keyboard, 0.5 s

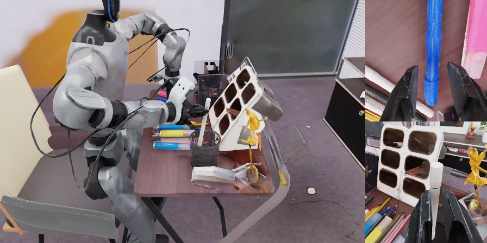R 55 460 725, 81 27 52, 52 5 -85, 10. L -41 630 1067, -2 100 0, 55 1 83, 29. Camera 654, 0 57 82, 100 1 0

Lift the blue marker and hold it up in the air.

R> d2 f21 w1 j1 x10 L> f6 x1
